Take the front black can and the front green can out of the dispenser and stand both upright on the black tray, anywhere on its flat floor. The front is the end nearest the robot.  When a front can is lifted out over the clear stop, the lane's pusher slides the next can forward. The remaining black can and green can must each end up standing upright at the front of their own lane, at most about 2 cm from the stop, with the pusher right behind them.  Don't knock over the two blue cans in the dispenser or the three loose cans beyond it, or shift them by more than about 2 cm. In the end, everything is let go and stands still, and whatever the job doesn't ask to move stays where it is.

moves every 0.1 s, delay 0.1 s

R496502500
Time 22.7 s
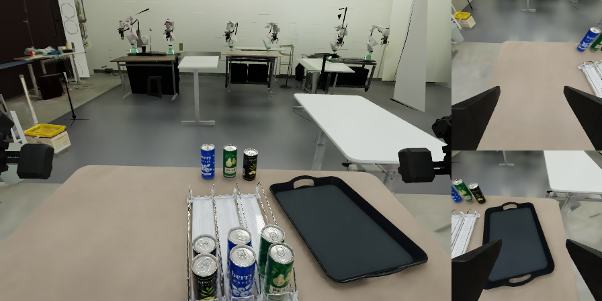C527 R604569366500563577600498502087 L400571363499564577600499502087

R484506500499496500500
R469512499499492500500
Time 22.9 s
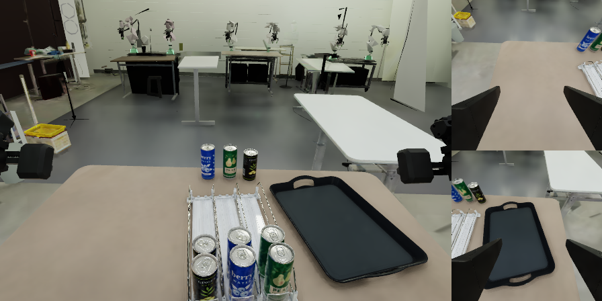C527 R602571366499564577600498504086 L400571363499564577600499502087

R455517496499489501500
R443523492499487501500
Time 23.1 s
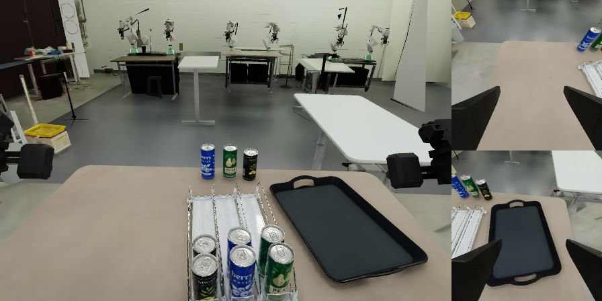C527 R593574365492565576599498512086 L400571363499564577600499502087

R436525486499485501500
R431527478499483501500
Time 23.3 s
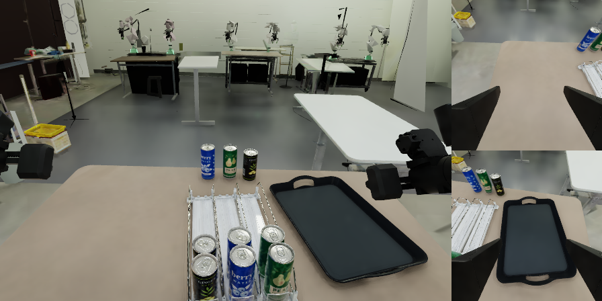C527 R581579362484565574598499522086 L400571363499564577600499502087

R430529470498482500500
R434529463499482500500
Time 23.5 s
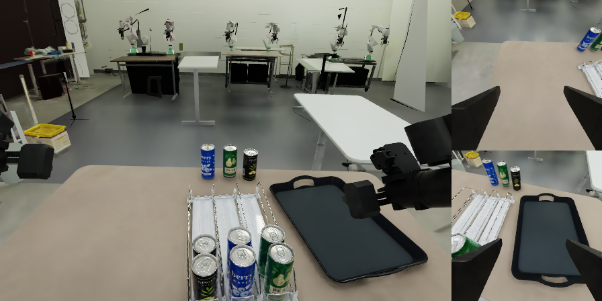C527 R567585356475566571594499534086 L400571363499564577600499502087

R439528458499482500500
R447527456499483500500
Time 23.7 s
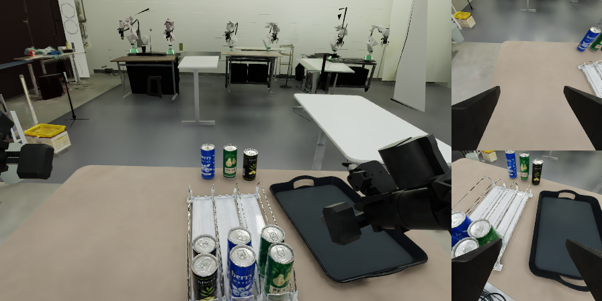C527 R554591348466567566589499546086 L400571363499564577600499502087

R457524457500485500500
R468519462500488501500
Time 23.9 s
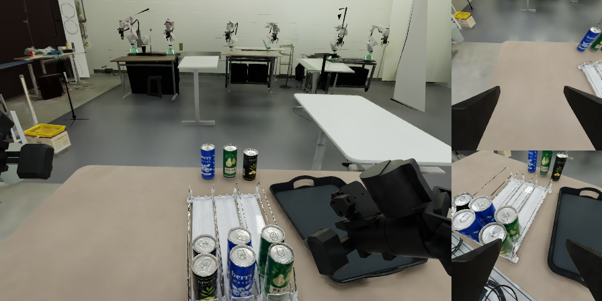C527 R545596339459567562583499556086 L400571363499564577600499502087

R477513470500491501500
R487508482500495500500
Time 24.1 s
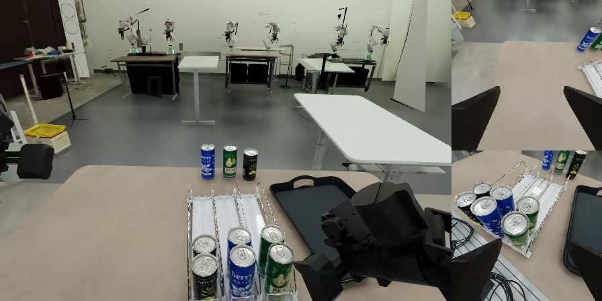C527 R540599332455567559579500561086 L400571363499564577600499502087

R495503493
hold
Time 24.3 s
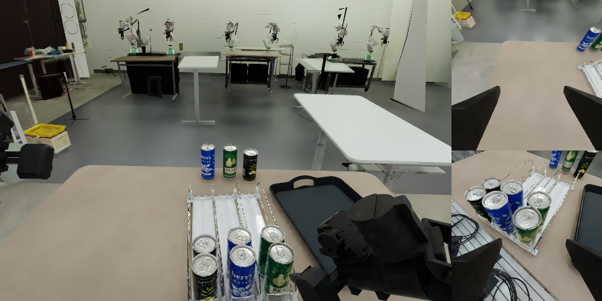C527 R539600331454567559578499562086 L400571363499564577600499502087

hold
hold
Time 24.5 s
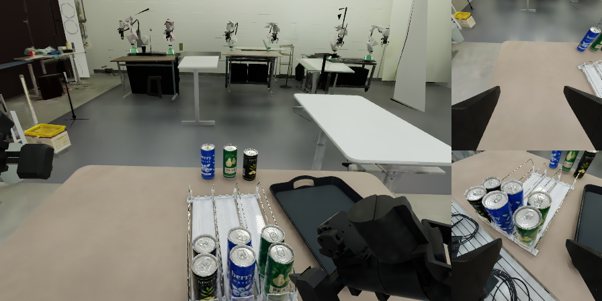C527 R539600331454567559578499562086 L400571363499564577600499502087

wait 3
R496503503
R487511511
R478522519
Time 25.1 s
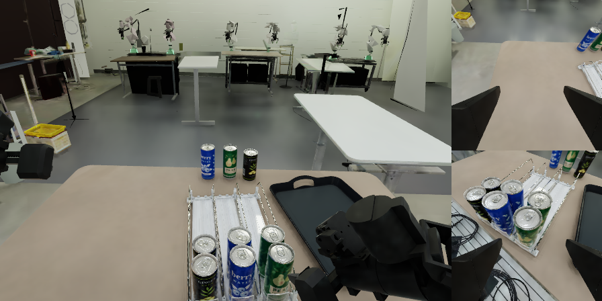C527 R537602332454567559579499562086 L400571363499564577600499502087

R474529524
R477529522500501500500
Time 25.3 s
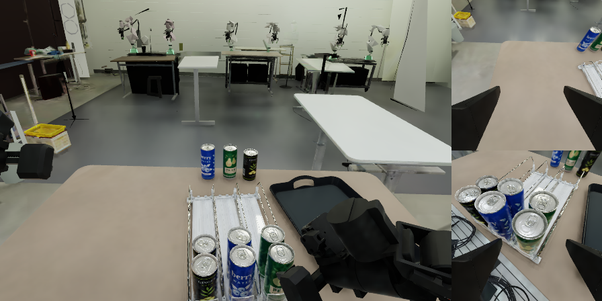C527 R532607337454567559579499562086 L400571363499564577600499502087

R485522515
R493509506
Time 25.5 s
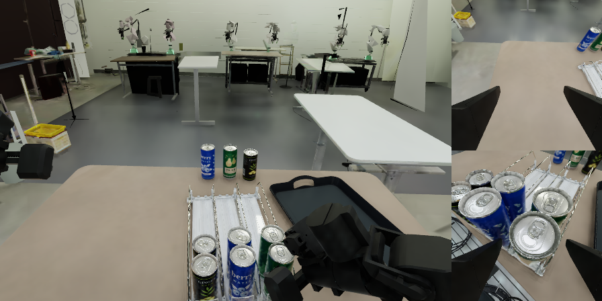C527 R529612340455567559579499561086 L400571363499564577600499502087

R498501501
hold
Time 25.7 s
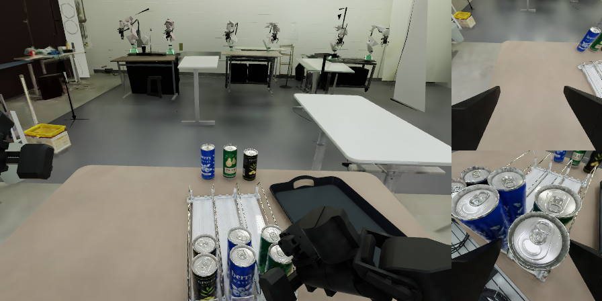C527 R528613341455567559579499561086 L400571363499564577600499502087

hold
hold
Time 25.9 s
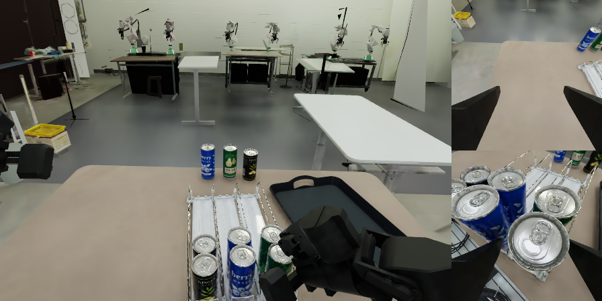C527 R528613341455567559579499561086 L400571363499564577600499502087

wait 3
R500500500500500500460
R500501500500500500460
R500500500500500500460
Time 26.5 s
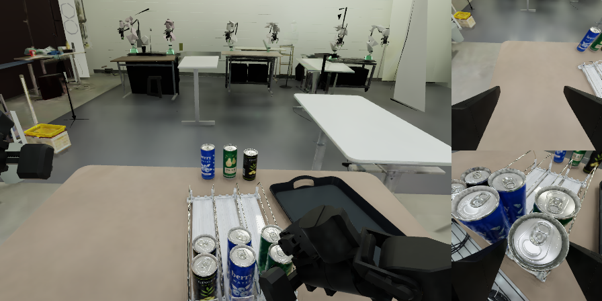C527 R528613341455567559579499561051 L400571363499564577600499502087

R500500500500500500460
R500500501500500500460
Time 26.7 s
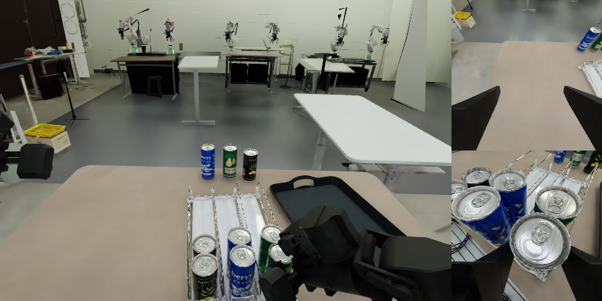C527 R528613341455567559579499561048 L400571363499564577600499502087

R500501500500500500460
R500501500500500500460
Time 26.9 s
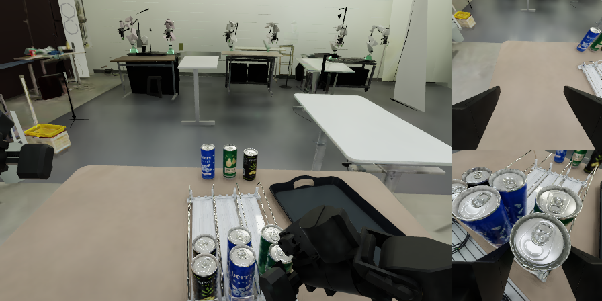C527 R528613341455567559579499562048 L400571363499564577600499502087

R500494500
R500489500
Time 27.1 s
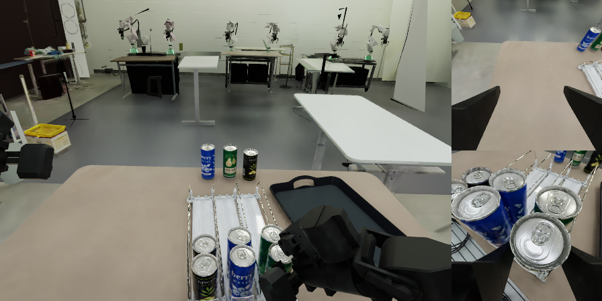C527 R528613341455567559579499561048 L400571363499564577600499502087

R500484500
R499482500
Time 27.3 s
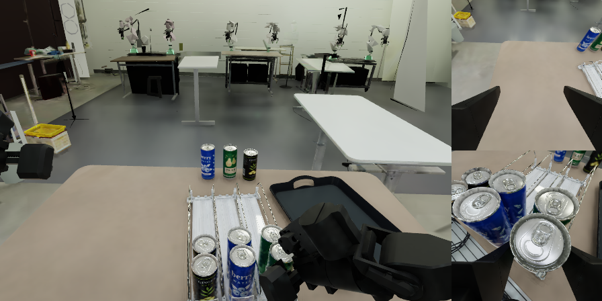C527 R529611340455568559579499561048 L400571363499564577600499502087

R499482501
R499482500
